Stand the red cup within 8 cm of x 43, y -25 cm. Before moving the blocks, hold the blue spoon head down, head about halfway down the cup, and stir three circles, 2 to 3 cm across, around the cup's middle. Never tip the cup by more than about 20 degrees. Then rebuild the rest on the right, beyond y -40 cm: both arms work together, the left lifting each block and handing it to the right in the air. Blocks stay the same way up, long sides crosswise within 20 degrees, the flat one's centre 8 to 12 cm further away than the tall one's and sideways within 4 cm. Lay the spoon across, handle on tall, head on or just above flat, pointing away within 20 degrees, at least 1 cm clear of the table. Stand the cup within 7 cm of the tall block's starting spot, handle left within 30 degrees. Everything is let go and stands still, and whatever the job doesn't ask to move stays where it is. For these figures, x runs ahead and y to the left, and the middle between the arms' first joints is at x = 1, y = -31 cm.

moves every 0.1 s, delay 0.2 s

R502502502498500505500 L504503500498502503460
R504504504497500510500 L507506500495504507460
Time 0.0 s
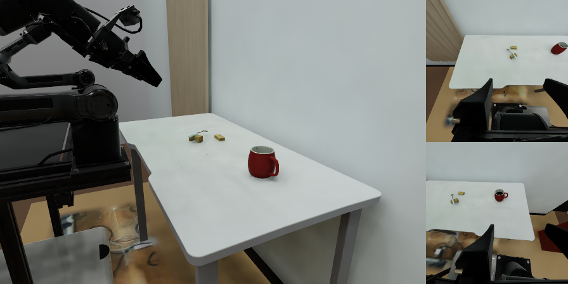C518 R468513404563565543553504416100 L396510532567566533544499410100

R508506507494500516500 L512510499492505512460
R510506508493500518500 L516512500490505515463
R513507510492501520500 L518513500491504517476
R514507512492502520500 L519513500491503518491
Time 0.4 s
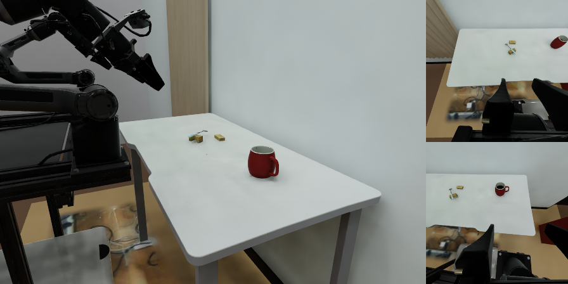C518 R469515405554575539553507415100 L398512532562574526540498409047

R518508513490504519500 L521513501493501518500
R520509514490505518500 L523512500493501518500
R524511516489507516500 L525513501495499518500
R526513517488507516500 L527514501496498518500
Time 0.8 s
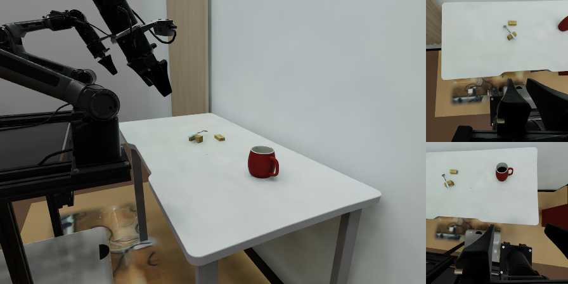C518 R472519409533590530549511414100 L403518532543589515538497408031

R530515520488509514500 L530517501498496518500
R532517522488511512500 L533519501499495517500
R525513516491509507500 L526513501500496511500
R525514517492509505500 L528514501500495509500
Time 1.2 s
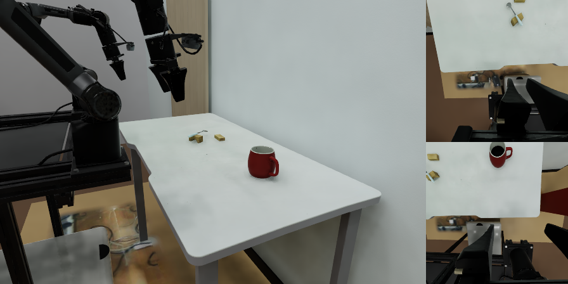C518 R480524414515598514540507409100 L411524532521597511540502409031

R528516519492510504500 L531518500501494509500
R530516521492511503500 L534520500502494509500
R532518522492512501500 L535521500503493506500
R532519523493513500500 L535522500503492504500
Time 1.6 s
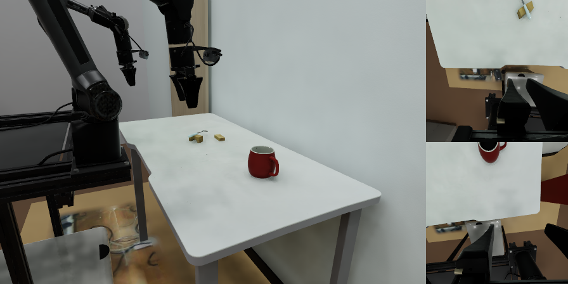C518 R487530420507600502529500404100 L419530533506599512545508411031

R534520524493514499500 L537522500503491503500
R524513516496510498500 L526515500502494501500
R524513516496510497500 L526516500502494500500
R527515518496511496500 L529519500502493500500
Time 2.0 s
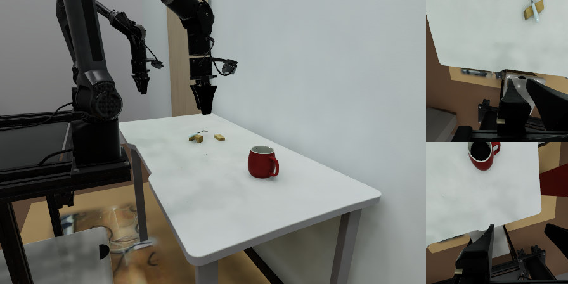C518 R496536427505600493516492402100 L429538533498599515552514416031

R532519523496513495500 L535523499503492499500
R523514516497509496500 L526516499502494499500
R523514516498509495500 L526516499502494497500
R527515518499511494500 L529518499502493497500
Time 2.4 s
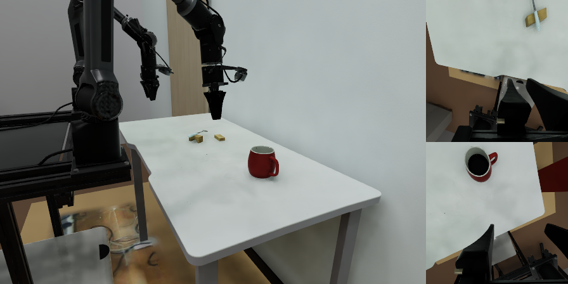C518 R504542433507599488503488401100 L437544533495598517559517421031

R532519522499513493500 L535523499502491496500
R534520524499514492500 L537525499502490495500
R534521524500514491500 L538525499502490494500
R532519523500514491500 L536524499502490494500
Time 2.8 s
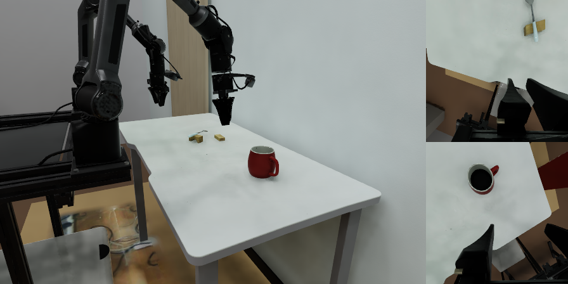C518 R512547440511598486490487401100 L446550534496598519566517427031

R532519523501514491500 L537525499501490493500
R532519523502513490500 L537526498500490492500
R530518521502512491500 L536524498500491492500
R520511514501508493500 L525516498500494494500
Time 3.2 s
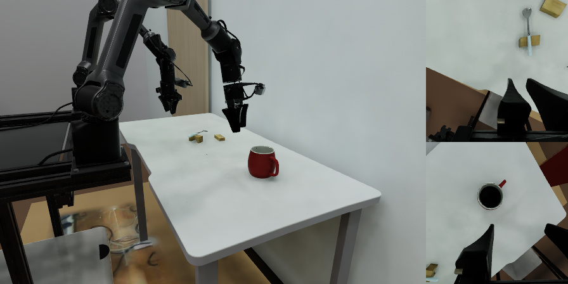C518 R522555448517597484473489404100 L457559534500598521575514435031

R517509511501507494500 L521513499500495495500
R516508510501506495500 L519513499500495496500
R516508510502506495500 L520513499500495495500
R515507509501505495500 L517512499500496496500
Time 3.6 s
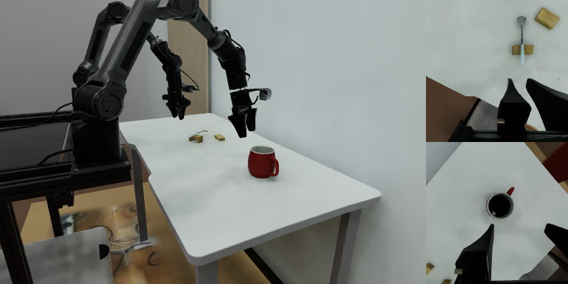C518 R529559453523596484463494407100 L464564534504598521581509441031

R513505507501504495500 L515510499500496496500
R510504505500503496500 L512507499500497497500
R509503505500503497500 L511506498499498498500
R509503505501503497500 L511506498499498498500
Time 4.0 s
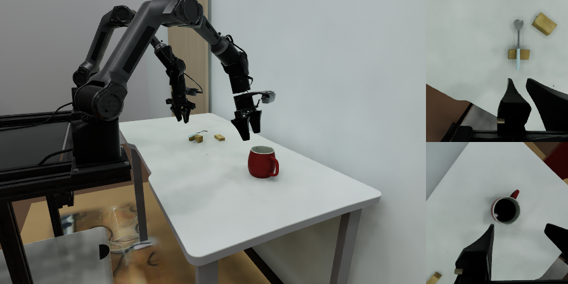C518 R532562456525595484457496410100 L469568534507597522584506446031

R509503505501502497500 L511507499499498497500
R509503505501502497500 L510507499499497497500
R508502504500502497500 L508506499500498498500
R506501502 L506504500
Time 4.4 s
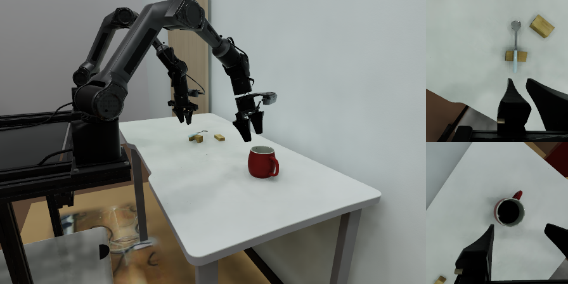C518 R534563457527595484454498411100 L471569534508597521585504447031

R504500501 L504502500
R503500501 L504502499
R503500500 L504502499
R503500500 L503502499
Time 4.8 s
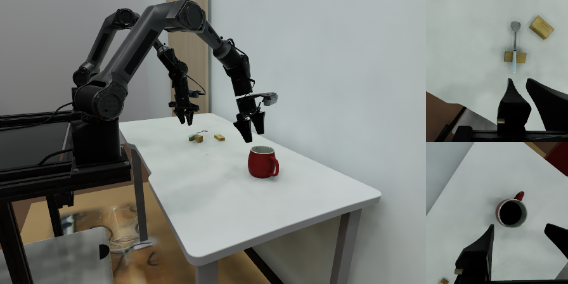C518 R535564458528595484453499412100 L472570534509597521586503449031

R503500500 L503502499
R503499500 L503502499
R503500500 L503502499
R503500500 L503502499
R502499501 L503502499
R502499501 L502501499
R502499501 L502500499
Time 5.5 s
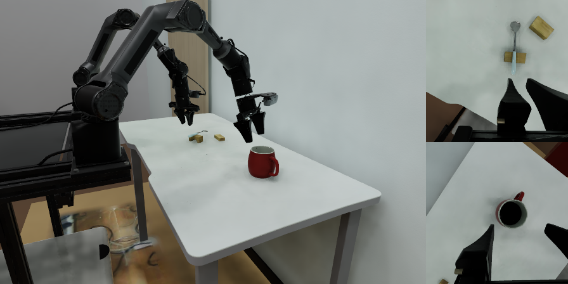C518 R535564458528595484453499412100 L472570534509597521586503449031

R503499501
R502500501
R502500500
hold
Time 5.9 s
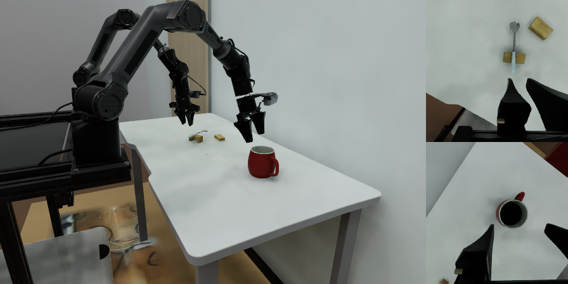C518 R535564458528595484453499412100 L473571534509597521586503449031

hold
R503512499 L501509501
R505523498 L502517503
R507532497 L504525504
R508535496 L505528506
R510533493 L505525507
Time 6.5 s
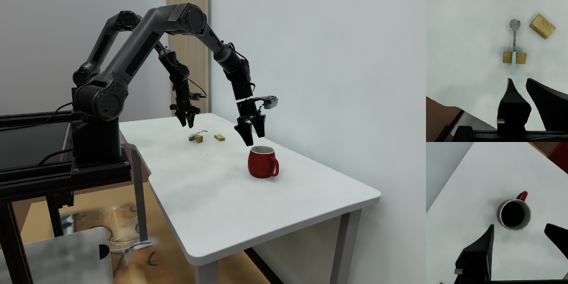C518 R536568458529595484453499411100 L473574534509597521585503448031

R512532492 L504521508
R513527493 L503517508
R512524493 L503514507
R510518494 L502511506
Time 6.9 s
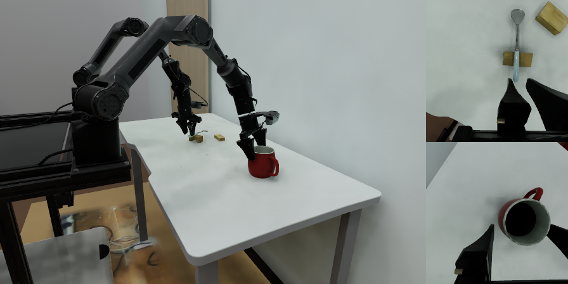C518 R538580458529595485454499411100 L475583535509597521585503447031

R508513495 L502508505
R506506497 L501504504
R505502498 L500501504
R504500498500502500470 L500500504499500500476
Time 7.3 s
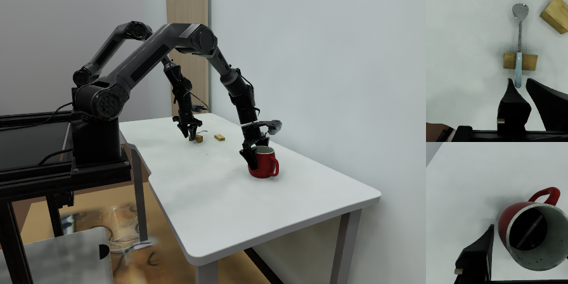C518 R540586456529595485454500411100 L475586535510597521585503447031

R503500497500502500470 L500500504499500500476
R503499497500501500481 L499500504500499500489
R503500497500501500481 L499500503
R503500497500501500481 L499500502
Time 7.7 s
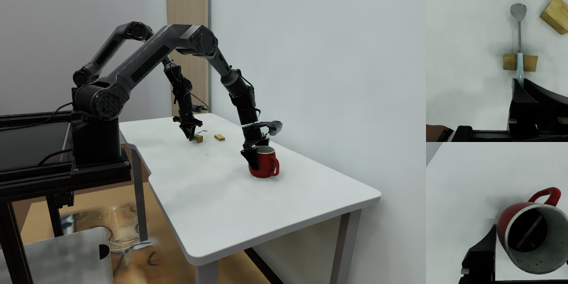C518 R540586456529595485454500411090 L475587536510597521585503447012

R503499497 L499500503
R503486497 L499487503
R503473497 L499473503
R500459500 L500460503
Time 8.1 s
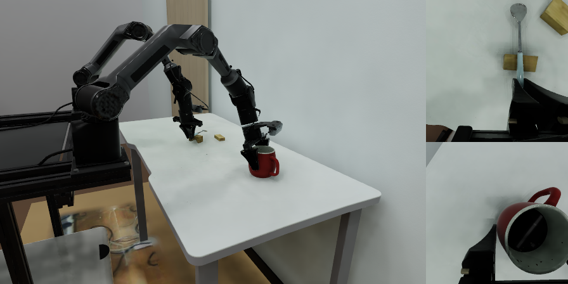C518 R540586456529595485454500411090 L475587536510597521585503447012

R498447503 L497452504
R497451508 L495459503
R495461511 L494469503
R496474511 L494482503
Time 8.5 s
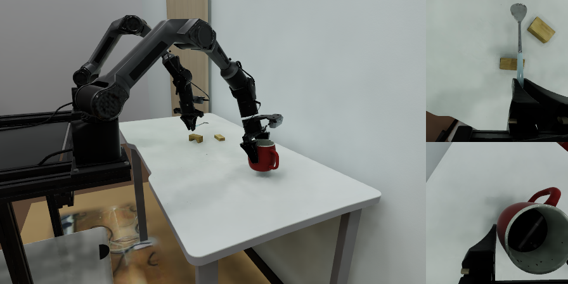C518 R540579456527595483452498412090 L477575536512597521585501447012

R499481508 L495490502
R503482505 L497493502
R504482504502501498490 L497494502
R505482503502501498490 L497494502
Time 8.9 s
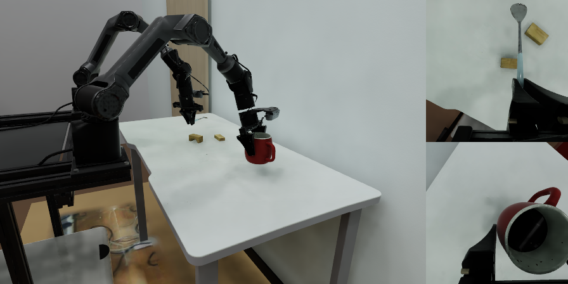C518 R537575458527595483453497412090 L476571536511597521585502447012

R505482503502501498490 L498494502
R505482503502501498490 L498494502
R506482503502501498490 L498494502
R506482503502501497490 L498494502
R505485503502500498490 L498494502
R505487502 L498495502
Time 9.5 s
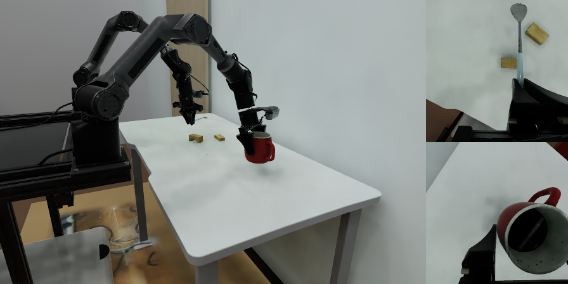C518 R537574458527595483453497412090 L476571536510597521585502447012

R504489502 L499497502
R504489502
R504489502
R504489502
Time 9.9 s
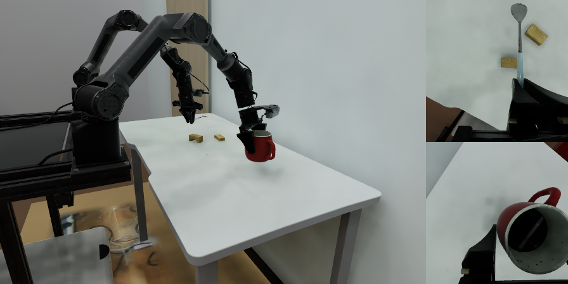C518 R537574459527595483453498412090 L476569536510597521585502448012

R504489502
R504489502
R504490501
R503493500
R502497499
hold
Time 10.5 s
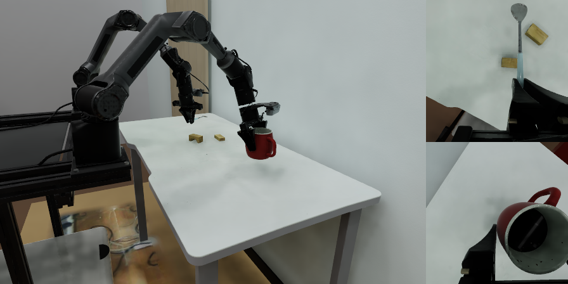C518 R538571459528595484453499412090 L476569536510597521585503448012

hold
hold
hold
hold
hold
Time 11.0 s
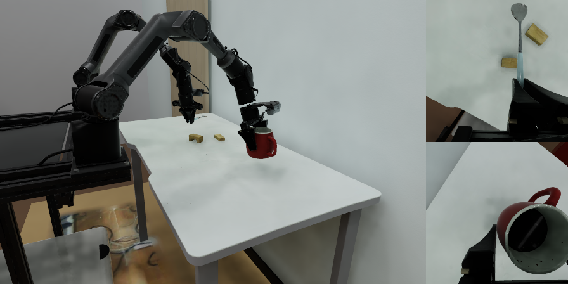C518 R538571459528595484453499412090 L476569536510597521585503448012

hold
R495500507500495499490 L499499500498498500490
R490500513500490500490 L499497500496495500490
R483501521500483500490 L499494501494492500504
R477503528500477500490 L498492501493490500500
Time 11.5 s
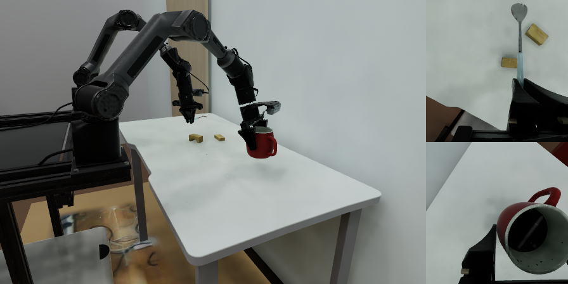C518 R538570459528595485454499411090 L476569536510597520586502449011

R474504531500474499490 L497491502492489500490
R474504532500473499490 L496490503492489500490
R475503531500474499490 L496490504492489500504
R476503530500474499490 L496489504492488500500
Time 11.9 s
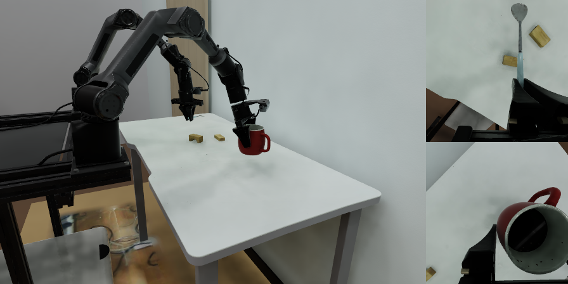C518 R531570467530595491474499403090 L475567537508599514591498459011

R476503530500474499490 L495488505492488499490
R476503531500473499490 L494487506492488499490
R476503531500473499490 L493487507492489499504
R475503531501473499490 L490488507492489500500
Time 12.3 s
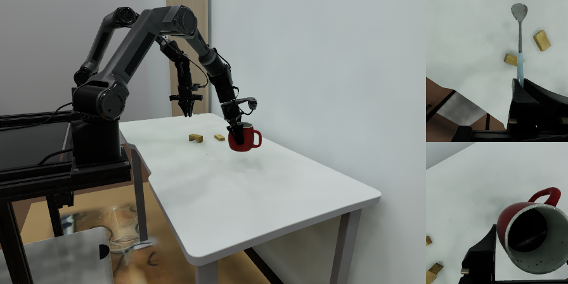C518 R524571476531595499501499400090 L473562539507600506596495473011

R474502532501474499490 L489489507492489500490
R473503532501474499490 L488490506492489500490
R472503533502474500490 L488492505491489500504
R472503534502474500490 L488493504491489500500
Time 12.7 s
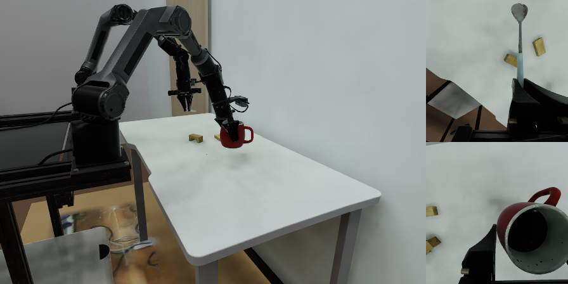C518 R517571484530595507529498404090 L472557542509600498599490486011

R472504534502474501490 L489494504491489500490
R473504535502474500490 L489494504491489500490
R473504536503474500490 L490494503490490500504
R472503537503475500490 L490494503490490500500
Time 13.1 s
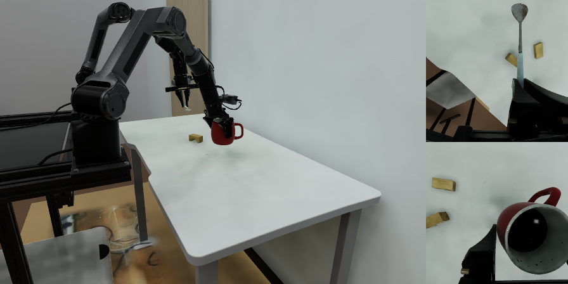C518 R509571493526596514555498416090 L469554545512599490599488501011

R472503538503475500490 L490494502490490500490
R471503538503475501490 L491494502490490499490
R472505536503474501490 L491494501490490499504
R473508534503475501490 L492494501490490499500
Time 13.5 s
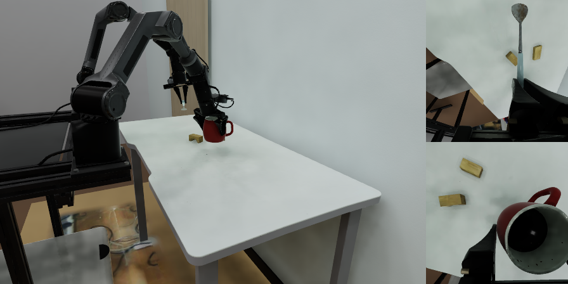C518 R501572503520596521576499435090 L467550547516597482598487514011

R480516525502475500490 L493494500490490499490
R485522518502475500490 L494494499489490498490
R491523513503481500490 L494494499489491498504
R495522512504486500490 L495494498489491498500
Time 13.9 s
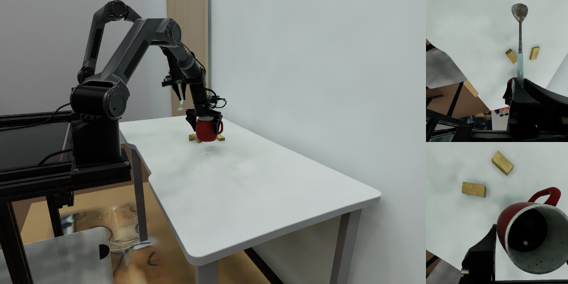C518 R494575511512596525591500459090 L466547548521594474595486527011

R499518511505493500490 L496494497489491498490
R502515510505497500490 L497494496488491498490
R502514511505500500490 L497494495488492497504
R502514511505501500490 L498494495488492497500
